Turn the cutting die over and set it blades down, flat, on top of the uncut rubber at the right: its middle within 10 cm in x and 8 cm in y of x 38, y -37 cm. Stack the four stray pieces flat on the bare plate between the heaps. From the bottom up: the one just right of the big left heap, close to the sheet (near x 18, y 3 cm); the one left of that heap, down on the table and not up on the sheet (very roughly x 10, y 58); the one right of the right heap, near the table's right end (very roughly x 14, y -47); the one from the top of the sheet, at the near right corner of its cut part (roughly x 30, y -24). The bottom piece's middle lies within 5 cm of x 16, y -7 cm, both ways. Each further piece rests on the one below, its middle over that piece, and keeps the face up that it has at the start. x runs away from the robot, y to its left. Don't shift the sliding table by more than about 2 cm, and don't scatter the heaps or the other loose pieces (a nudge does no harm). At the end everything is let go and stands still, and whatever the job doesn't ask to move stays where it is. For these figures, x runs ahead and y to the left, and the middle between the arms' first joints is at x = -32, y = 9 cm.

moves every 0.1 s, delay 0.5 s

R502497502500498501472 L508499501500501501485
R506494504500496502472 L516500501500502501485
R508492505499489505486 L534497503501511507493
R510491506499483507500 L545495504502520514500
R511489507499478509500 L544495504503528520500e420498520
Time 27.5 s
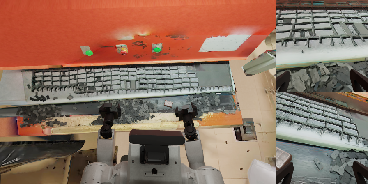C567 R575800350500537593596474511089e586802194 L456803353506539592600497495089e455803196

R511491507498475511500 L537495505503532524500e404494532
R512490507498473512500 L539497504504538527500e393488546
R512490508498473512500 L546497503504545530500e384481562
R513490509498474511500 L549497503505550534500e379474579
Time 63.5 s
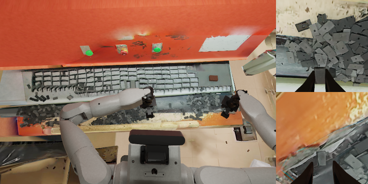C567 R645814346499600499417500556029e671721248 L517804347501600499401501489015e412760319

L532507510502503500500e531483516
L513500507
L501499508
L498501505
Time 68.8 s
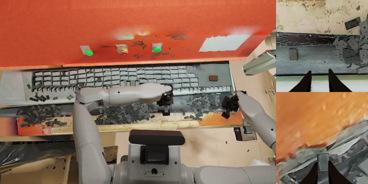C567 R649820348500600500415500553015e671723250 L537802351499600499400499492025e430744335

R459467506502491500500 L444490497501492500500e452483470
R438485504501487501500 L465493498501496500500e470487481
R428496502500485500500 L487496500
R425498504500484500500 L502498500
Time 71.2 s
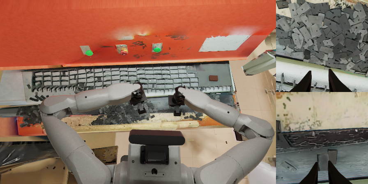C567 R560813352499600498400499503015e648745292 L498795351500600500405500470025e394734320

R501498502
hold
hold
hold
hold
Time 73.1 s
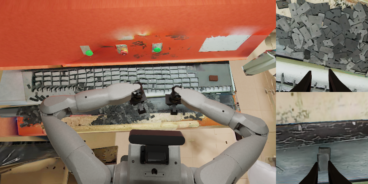C567 R556818356500600501400500504015e645748295 L498795351500600500405500470025e394734320

R499502499
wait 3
R500499500499500500515
R501498500499500500515
R501492500500500500510
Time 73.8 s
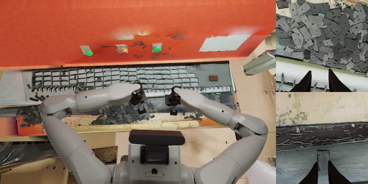C567 R556819356500600500400500504015e644748295 L498795351500600500405500470025e394734320

R500486500
R505470503500503499500
R509455506501506499500
R525453518502515500500
R538461523502523500500
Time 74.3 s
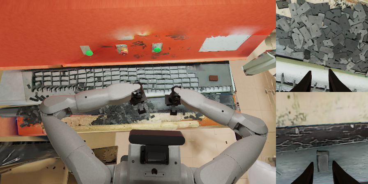C567 R556819355499600499400499504029e644748295 L498795351500600500405500470025e394734320

R555477526501531499500
R564487528500536499500
R567492529500537499500
R566491529500536499500
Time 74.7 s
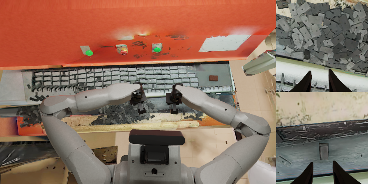C567 R557808355499600498401500510029e646744295 L498795351500600500405500470025e394734320

R564491528500534499500
R563492528500533499500
R550501522500522500500
R538509517500511500500
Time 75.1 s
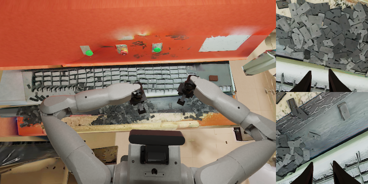C567 R577799365499600499415500552029e653738289 L498795351500600500405500470025e394734320

R520513509500504500500
R506515502e500499501
R499509499e500498501
hold
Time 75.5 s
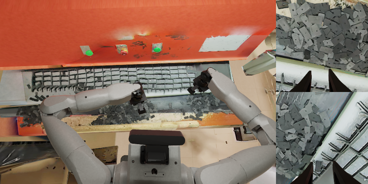C567 R602797375500600499447501585029e657735283 L498795351500600500405500470025e394734320

R500492504
R500494503
R500497501
hold
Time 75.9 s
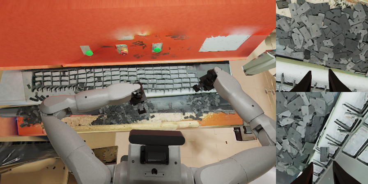C567 R610803377501600499454502589029e658734282 L498795351500600500405500470025e394734320

hold
R502504502500501500500
R503510504500502500500
R504514504500503500500
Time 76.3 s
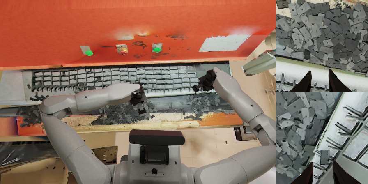C567 R610803378500600499454501589029e658734283 L498795351500600500405500470025e394734320

R501516503
R500515500
R500513499
R500509499
R500507500
R500507499
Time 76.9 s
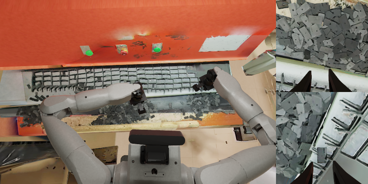C567 R611805380500600500455500590029e657735283 L498795351500600500405500470025e394734320

R500507499
R500506498
R500505499
R500505499
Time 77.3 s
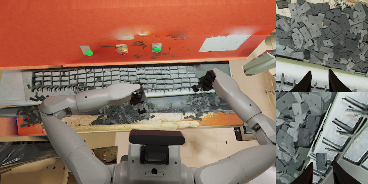C567 R611808380500600500456500590029e657736283 L498795351500600500405500470025e394734320

R500505498
R500505498
R500505499
R500504499
R500504499
R500504499
R500504499
R500504499
R500504499
R500504499
R500504499
R500504499
R500503499500501500495
R501501500500501500495
R501501500500500500495
R500501501500500501495
R500502502501500501495
R500501502501500500495
